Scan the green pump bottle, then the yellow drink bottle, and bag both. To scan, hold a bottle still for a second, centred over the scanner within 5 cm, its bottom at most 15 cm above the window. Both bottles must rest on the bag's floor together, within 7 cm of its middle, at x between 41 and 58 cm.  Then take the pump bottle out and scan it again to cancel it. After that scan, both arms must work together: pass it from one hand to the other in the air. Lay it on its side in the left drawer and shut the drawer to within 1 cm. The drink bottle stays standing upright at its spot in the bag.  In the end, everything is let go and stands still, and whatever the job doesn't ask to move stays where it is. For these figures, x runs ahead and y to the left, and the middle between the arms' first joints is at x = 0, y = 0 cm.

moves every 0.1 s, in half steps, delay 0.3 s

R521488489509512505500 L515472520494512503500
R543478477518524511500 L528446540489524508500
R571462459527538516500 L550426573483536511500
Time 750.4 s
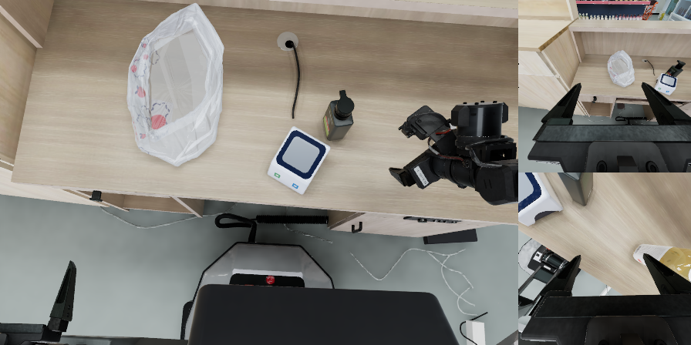C577 R579674302486590542580486558106 L426628248502522597600497499106

R587450450533548519500 L563422593479542511500
R595454457536550521500 L564438614480540513500
R594464469536550521500 L572452623481540511500
R585486499529544516500 L600504608483546509500
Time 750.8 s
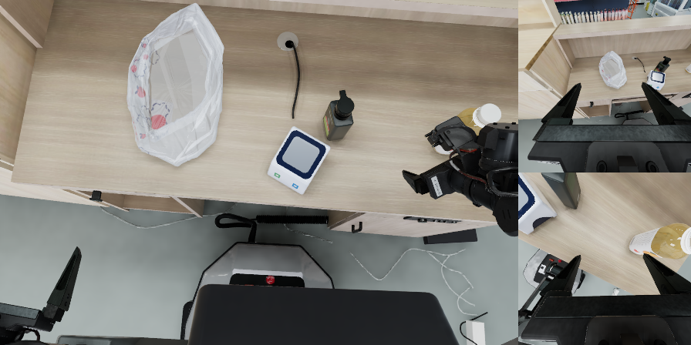C577 R588671297487583555590487541106 L433617257518529594598502481106

R573508515522538513500 L605542593487542506500
R552520520514526512494 L616582569487542506500
R538526510505518509494 L617596561489538506500
R521518505501510504500 L617604553487538506500
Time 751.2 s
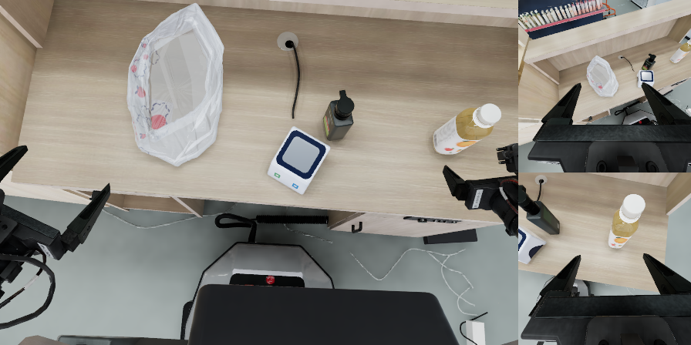C577 R604663295497565576600495508106 L447610279538539584590506456106

R508510501 L617606551487538506500
R502504500 L615602553489538506500
L614598555491538505500
L614598555492536503495
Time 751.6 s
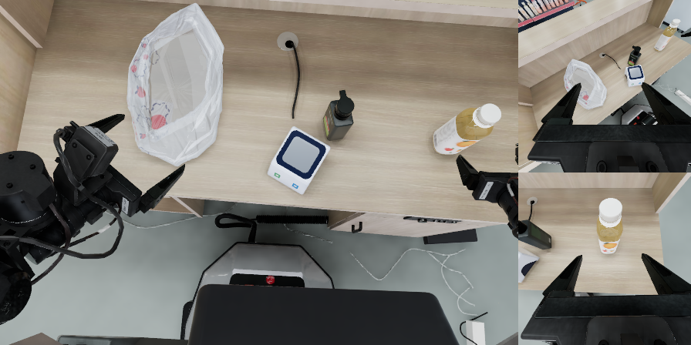C577 R610666298502561579600499498101 L469626292556545569576506435106

L614598555492536503495
L616598555491536505500
L616596555491536505500
L616592555492536503500
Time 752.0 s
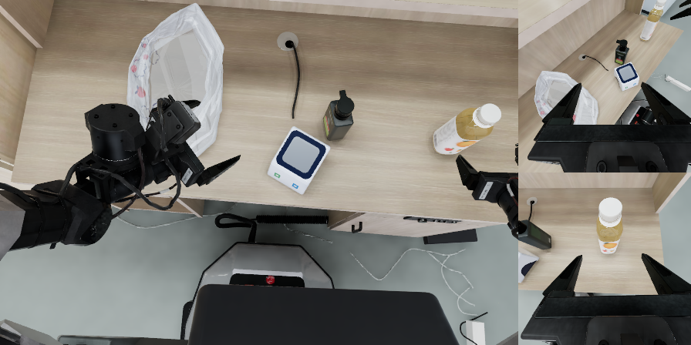C577 R610666298502561579600500498101 L490644303570550552557505418103

L612594554492536503500
L602584545494528503500
L593572536496518503500
L573550517498510500500
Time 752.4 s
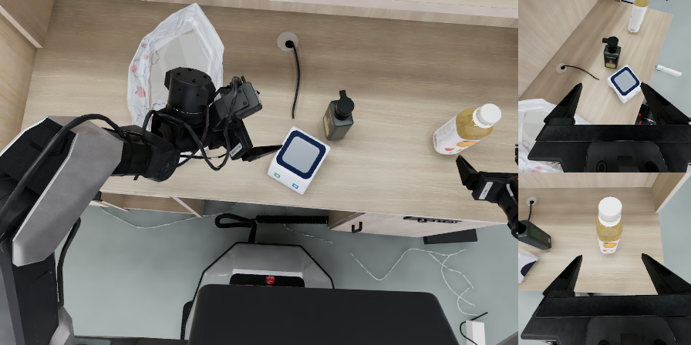C577 R610666298502561579600500497101 L511661314578554531536502407102

L558534507500506498500
L533516501
L516506498
L505504495
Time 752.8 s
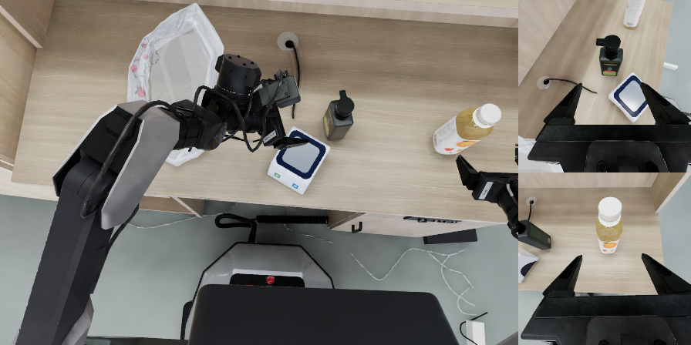C577 R610666298502561579600500497101 L525674321580556521526500403102

L505502495
L505500495
L505500495
L506500497
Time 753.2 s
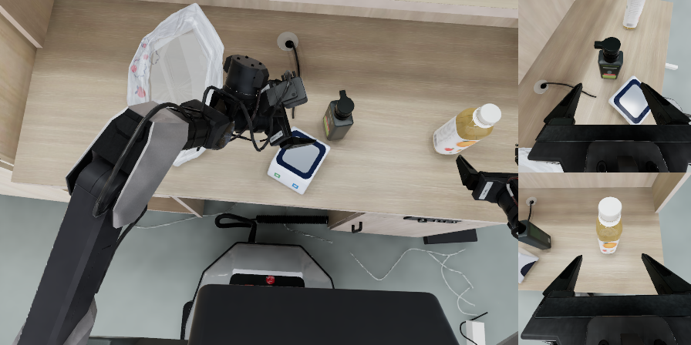C577 R610666298502561579600500497101 L528675321580556521525500403102

L504500497
hold
hold
hold
L521514503500502500495
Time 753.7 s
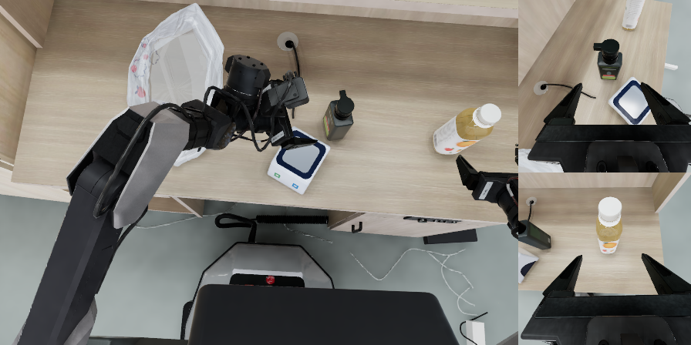C577 R610666298502561579600500497101 L528675321581556520524500403102

L542528510500502500495
L558542511500504498494
L562548511
L558542511502504498495
L556536512
L544528511
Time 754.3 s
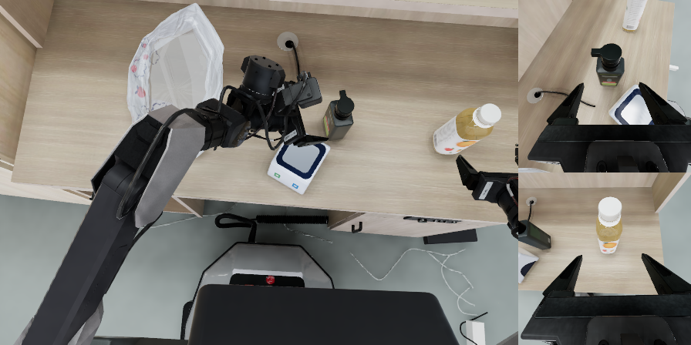C577 R610666298502561579600500497101 L536679323581555519523500403095

L536522509
L519512505500502500460
L509502503502502498460
L501498504502500498460
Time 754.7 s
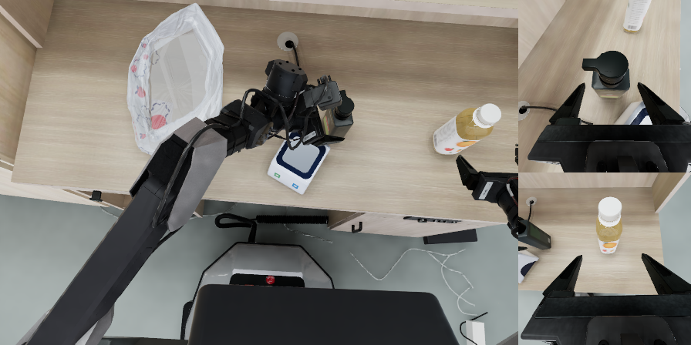C577 R610666298502561579600500497101 L546686325582555518522500402091

L498496502500500500460
L498496502500500500460
L500498502502500500460
hold
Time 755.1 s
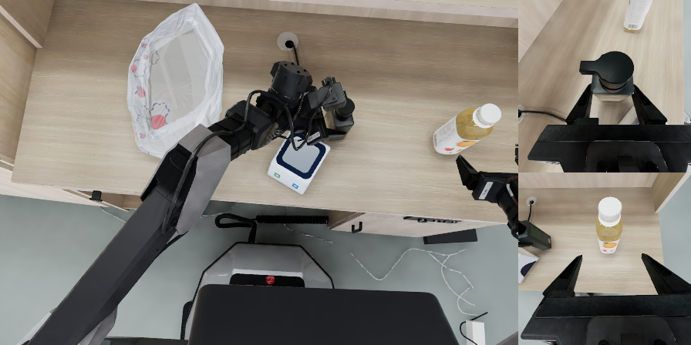C577 R610666298502561579600500497101 L547688325582555518521500402060

L500496502
hold
hold
hold
